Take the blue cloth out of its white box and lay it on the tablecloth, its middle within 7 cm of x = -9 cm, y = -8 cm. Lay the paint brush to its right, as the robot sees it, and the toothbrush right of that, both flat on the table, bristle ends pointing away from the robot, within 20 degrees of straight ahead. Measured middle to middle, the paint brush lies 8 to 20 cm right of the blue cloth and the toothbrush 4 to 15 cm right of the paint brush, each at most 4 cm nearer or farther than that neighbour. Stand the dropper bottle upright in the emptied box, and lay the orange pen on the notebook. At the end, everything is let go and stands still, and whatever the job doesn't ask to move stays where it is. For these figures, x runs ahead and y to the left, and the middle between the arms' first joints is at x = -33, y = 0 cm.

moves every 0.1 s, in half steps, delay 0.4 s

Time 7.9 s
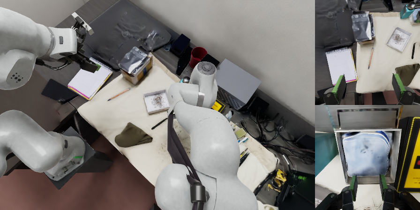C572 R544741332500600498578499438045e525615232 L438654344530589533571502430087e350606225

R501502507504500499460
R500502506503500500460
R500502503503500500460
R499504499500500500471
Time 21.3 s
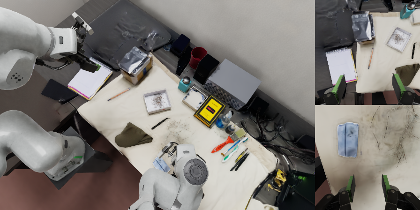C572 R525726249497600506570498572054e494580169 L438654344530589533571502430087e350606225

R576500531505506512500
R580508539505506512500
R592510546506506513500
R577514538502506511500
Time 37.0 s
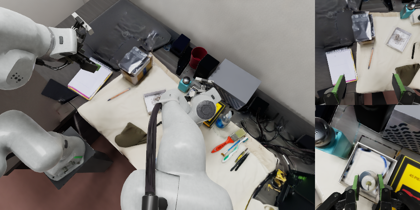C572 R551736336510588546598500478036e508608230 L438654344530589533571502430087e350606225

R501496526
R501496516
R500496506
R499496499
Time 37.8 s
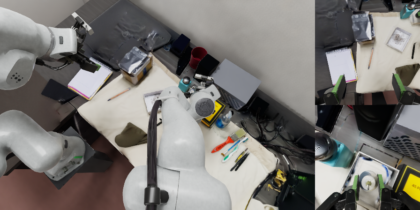C572 R551736341511586549597500478036e508611233 L438654344530589533571502430087e350606225

R499496496
R499496496
R499496496
R499496496
R499496496499500501522
R499496496499500501522
R499496496499500501522
R499496496499500501517
R499496496
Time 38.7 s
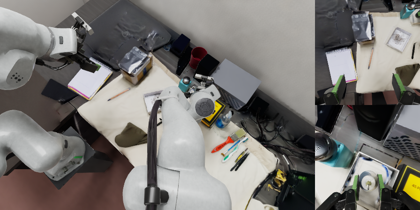C572 R551736341511586549597501477036e508611233 L438654344530589533571502430087e350606225

R499496496
R497496497
R497496497
R496496498
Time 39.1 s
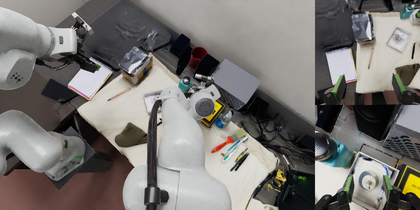C572 R551736341511586549597501477058e508611233 L438654344530589533571502430087e350606225

R496498498
hold
hold
R497484481
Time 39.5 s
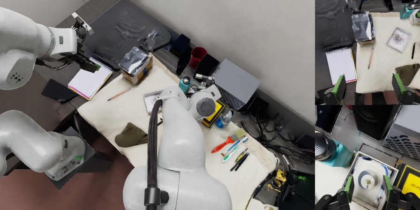C572 R551735341510587549597501477058e508610232 L438654344530589533571502430087e350606225

R493464466
R488436438
R483414418
R490418405497504503473
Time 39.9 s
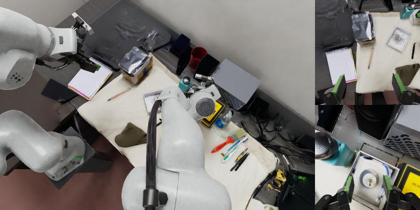C572 R550735340510587549597501477058e508609231 L438654344530589533571502430087e350606225

R499430397493510504473
R503456417491510505474
R514482420487518506489
R526500424482524510500
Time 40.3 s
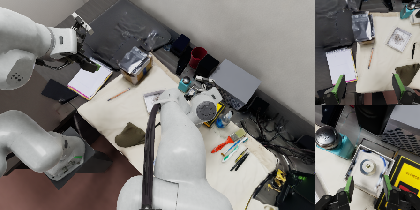C572 R550728334510587549597501477058e506603226 L438654344530589533571502430087e350606225

R529508437484522509500
R536508435482524510500
R541506434482526510500
R536502444484524509500
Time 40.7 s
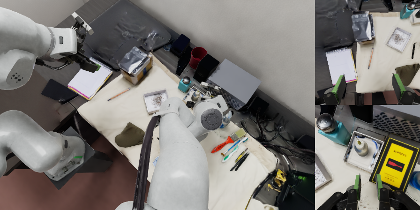C572 R551721320510590543595504469031e504594215 L438654344530589533571502430087e350606225

R537500440484524509500
R538498437484526509500
R533496447485522508500
R537496443484524509500
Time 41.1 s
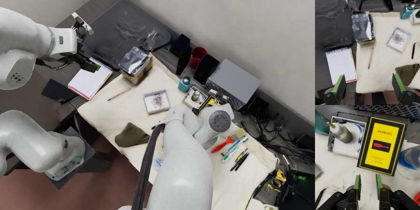C572 R556724308509594532589507454031e502592213 L438654344530589533571502430087e350606225

R539496438482526510500
R537496448485522508500
R541496444485524508500
R544496442484526509500
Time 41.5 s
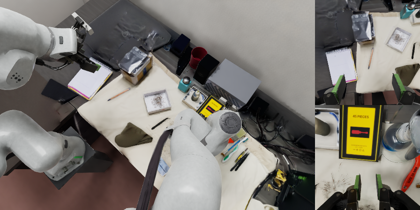C572 R561726297507597521581507441031e503591211 L438654344530589533571502430087e350606225

R540496451485522508500
R548496449484526509500
R554498449484526509500
R553496461487522506500
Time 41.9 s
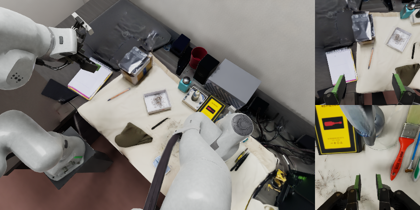C572 R566727285502600510569506428031e505590209 L438654344530589533571502430087e350606225

R565504482489516502500
R569510503492510500500
R570518515492506497500
R568524522493504495500
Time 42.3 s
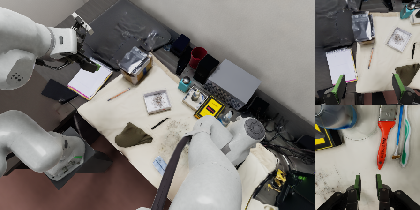C572 R569728275495600502559504419031e507590209 L438654344530589533571502430087e350606225

R554522527496502496500
R546522534
R539520538
R537518542
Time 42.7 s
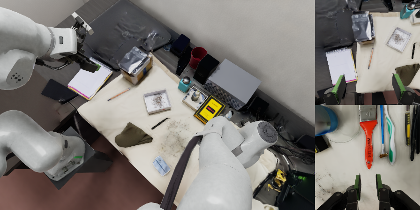C572 R575729270492600498552503415031e509591210 L438654344530589533571502430087e350606225

R537518542
R539518540
R539518540
R536516537
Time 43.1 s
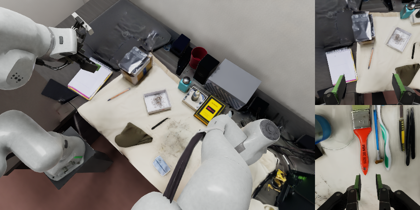C572 R579731270493600496551500414031e510594214 L438654344530589533571502430087e350606225

R531514534503494497500
R526512533504494499500
R522510531504494499500
R522508531504494499500
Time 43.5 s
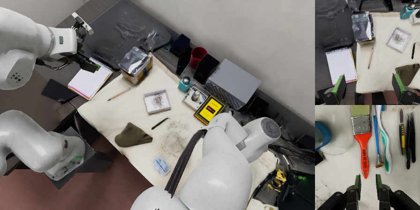C572 R581732272493600495550499413031e511595216 L438654344530589533571502430087e350606225

R522508531504494499500
R521508527504494499500
R516508518
R511506509
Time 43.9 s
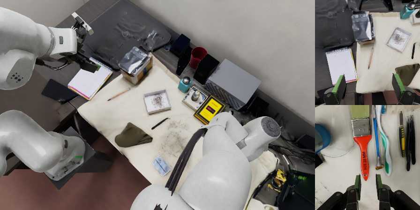C572 R582733272494600495550499413031e511596217 L438654344530589533571502430087e350606225

R503502503
hold
R496494498
R496494498
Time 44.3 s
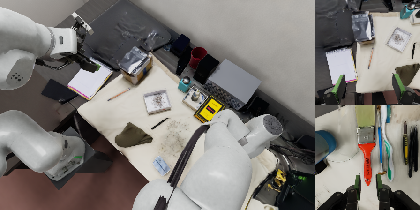C572 R584734276494600497552501415031e512598220 L438654344530589533571502430087e350606225

R496494498
R496494498
R496494498
R496494498
R496494498
R496494498
R496496496
R496498496
R496502493
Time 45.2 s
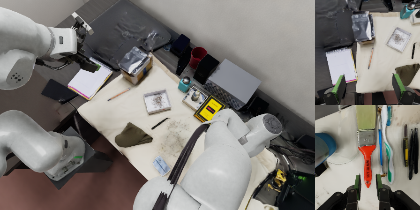C572 R585735276494600497553500415031e513599220 L438654344530589533571502430087e350606225

R496502493
R497502494
hold
hold
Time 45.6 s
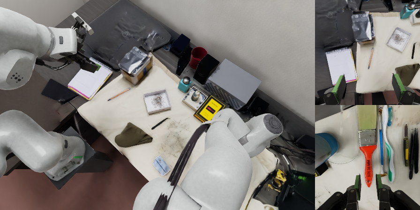C572 R585734277494600498553501415031e513599220 L438654344530589533571502430087e350606225

hold
hold
R501516501
R499534501
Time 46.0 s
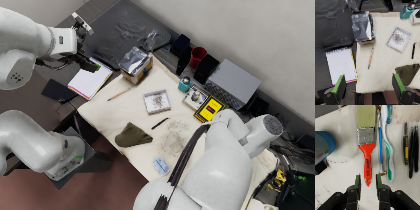C572 R584734276494600497552501415031e513598220 L438654344530589533571502430087e350606225

R499548501
R501558504
R507560505
R512550505
R514546506
R515540508
R514538509
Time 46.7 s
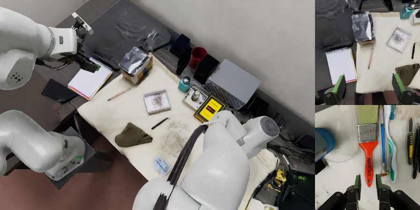C572 R582738275493600497552502415031e513599221 L438654344530589533571502430087e350606225

R515532511
R515534511
R515534511
R515538511
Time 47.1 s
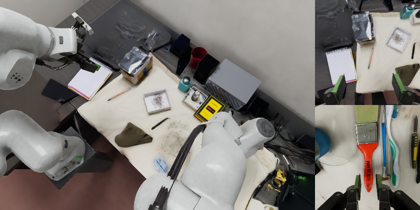C572 R582742275493600497552501415031e513601223 L438654344530589533571502430087e350606225

R516534509
R518530511
R518524511
R516522512
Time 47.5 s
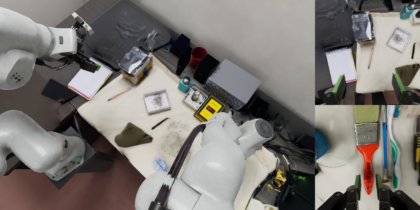C572 R582744275493600497552501415031e514602224 L438654344530589533571502430087e350606225

R516520515
R516520515
R515518511499500499469
R512516508499500499469
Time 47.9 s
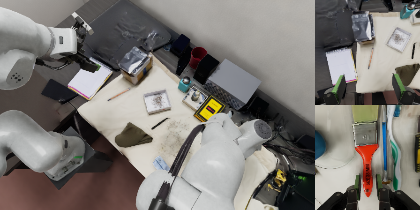C572 R582745274493600497552501415031e514603224 L438654344530589533571502430087e350606225

R507510505499500499469
R501500501500500500481
R499498499499502501481
R497498497499502501481
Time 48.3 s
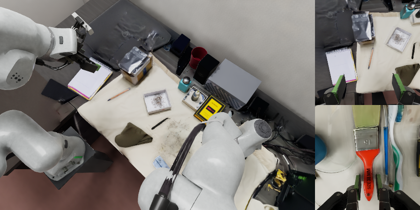C572 R583747276494600497552501415025e515604226 L438654344530589533571502430087e350606225

R496498498
R496498498
R495498497
R495498497
R495498497
R495498497
R495498497
R497498497
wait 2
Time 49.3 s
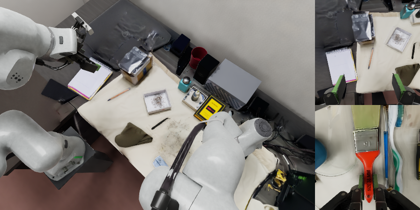C572 R584747276494600497552501415018e515605226 L438654344530589533571502430087e350606225

hold
hold
R500474497
R500448497
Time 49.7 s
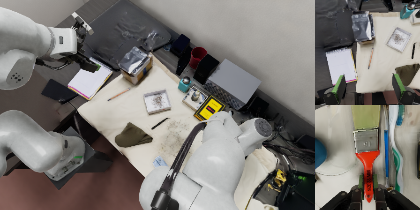C572 R584747276493600497552501414018e515605226 L438654344530589533571502430087e350606225

R497408497
R493370498
R468374483503494497490
R442392466504490499490
R426422448503488500490
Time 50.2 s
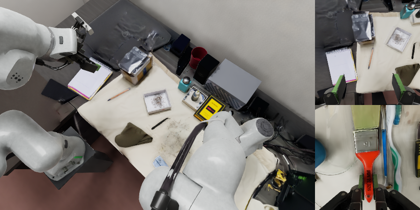C572 R584746276493600496551500414018e515604225 L438654344530589533571502430087e350606225

R412460434501488499490
R408484430501486499490
R408498430503486497490
R428500446506488497490
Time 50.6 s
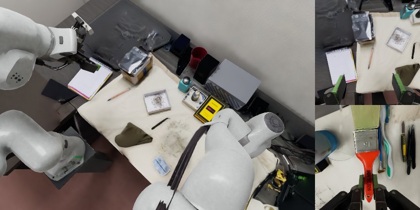C572 R583730275494600496552500415018e512596217 L438654344530589533571502430087e350606225

R429500451506488497490
R428498449507486496490
R421498444507486496490
R433494458509488498490
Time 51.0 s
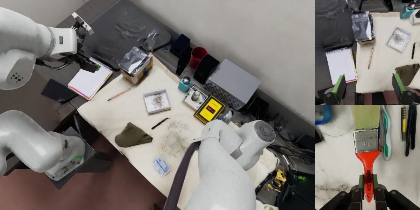C572 R571728266493600494556499417018e510589205 L438654344530589533571502430087e350606225

R427494458510488499490
R425494455510486499490
R417498448510486499490
R429496462510488499490
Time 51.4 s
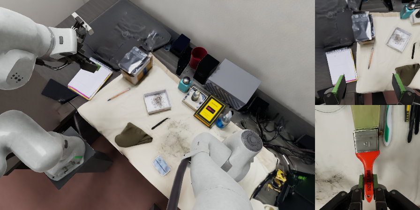C572 R562730257494599492560497420018e509585198 L438654344530589533571502430087e350606225

R424496463511488501490
R421496463513486499490
R413498457513486499490
R425496467513488499490
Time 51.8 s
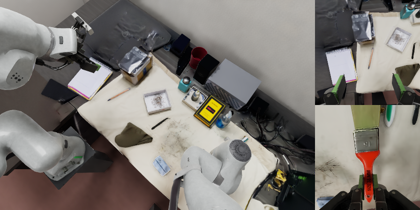C572 R554732249494599491563496423018e510583189 L438654344530589533571502430087e350606225

R426494465513488499490
R426494462513488499490
R420496456513486499490
R435494467513490499490
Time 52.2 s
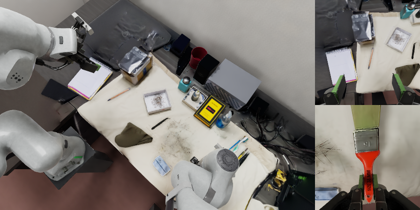C572 R544734242495599490567496426018e511581180 L438654344530589533571502430087e350606225

R441506473514490501490
R450516480514492501490
R457522482513492499490
R467528487510492499490
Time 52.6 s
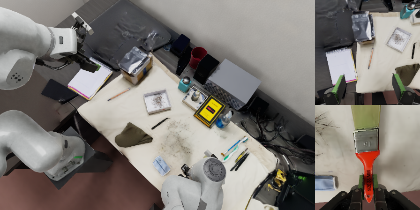C572 R535735235495599490570496429018e512580173 L438654344530589533571502430087e350606225

R475528493509494498490
R483530499507494496490
R487528501504494496490
R490524504504494496490
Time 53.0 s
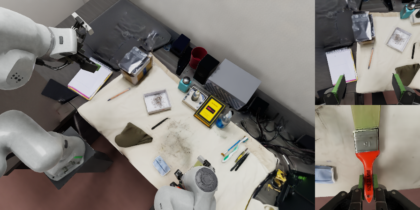C572 R528738231494599492571499430018e512580170 L438654344530589533571502430087e350606225

R491522505504494496490
R493520507506496497490e507504534
R494520508506496497490e501504540
R494518508506496497490
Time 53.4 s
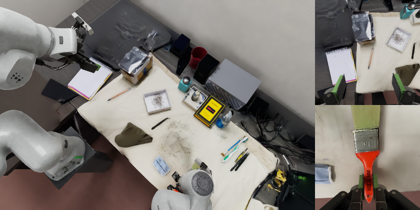C572 R526742229494600493572500430018e512581174 L438654344530589533571502430087e350606225

R495514510506496497490
R495508510506496497490
R497506508506494497490
R498502507507494499490
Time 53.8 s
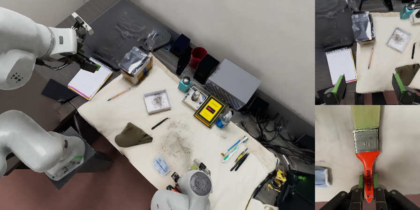C572 R526744229494600493572499430018e513581178 L438654344530589533571502430087e350606225

R497500508507494499490
R495500510507494499490
R494500508506494500490
R494500503503494500490
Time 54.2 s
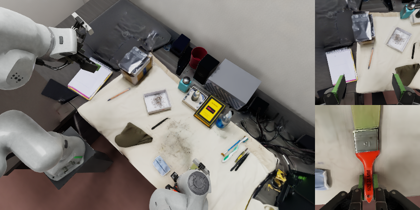C572 R526746229495600492571498430018e512581182 L438654344530589533571502430087e350606225

R496502498
R497500497
hold
hold
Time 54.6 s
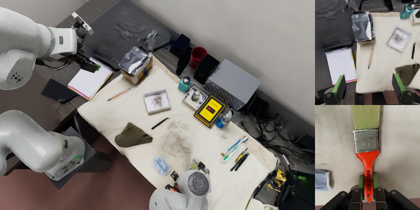C572 R526746230495600495573500431018e512581182 L438654344530589533571502430087e350606225

hold
hold
R501500499501502501515
R501500499501502501515
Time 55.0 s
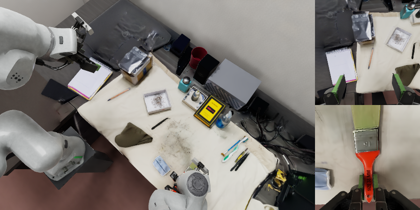C572 R525746230495600495573500432018e512581182 L438654344530589533571502430087e350606225

R499500499501502501515
R496500498500500500509
R493500498
R493500498
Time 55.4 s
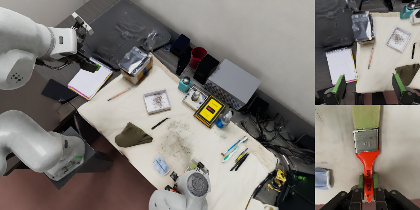C572 R526746230496600495573500432021e512581182 L438654344530589533571502430087e350606225

R493500498
R493500498
R493500498
R495500497
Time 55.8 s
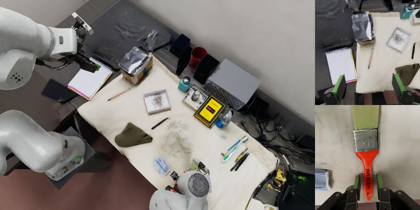C572 R526746230496600495573500432033e512581182 L438654344530589533571502430087e350606225

R495500497
R497478500
R500454503
R515422511
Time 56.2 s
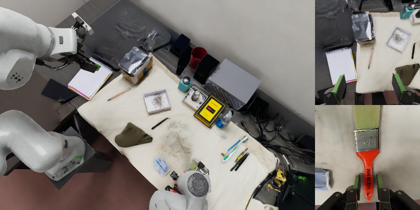C572 R526746230496600495573500432033e513581181 L438654344530589533571502430087e350606225

R534394526503506506500
R565402546504508507500
R589420557504510507500
R602446557500506506500
